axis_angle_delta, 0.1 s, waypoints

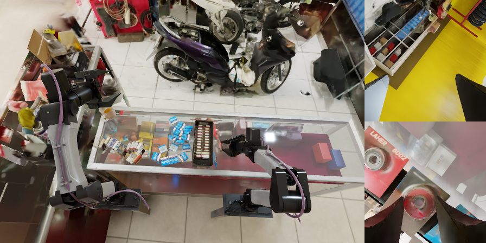R 278 -204 48, 47 39 -79, -77 -26 -58, 40. L 345 283 437, 82 -36 -45, 55 25 80, 86. Camera -104 10 1003, 47 1 -88, 5 -100 1

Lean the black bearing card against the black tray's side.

right position: -0.3 0.9 -0.7; rotation: 0.45 0.75 0.48 2.8; gripper: 0.0
left position: -1.1 4.1 2.3; rotation: 0.43 -0.27 0.86 10.4
